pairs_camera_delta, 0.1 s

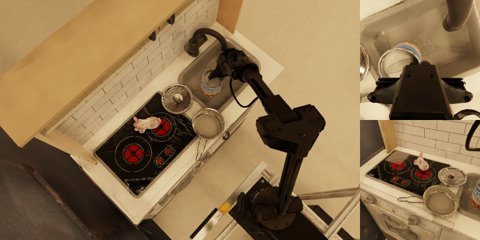R 126 -134 856, -5 9 99, 91 -39 8, 5. Camera 836, -1 -29 -96

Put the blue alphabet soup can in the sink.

position x=-1 y=+5 z=+14 rotation rx=-0.1 ry=-0.5 rz=+0.3 grip=-5
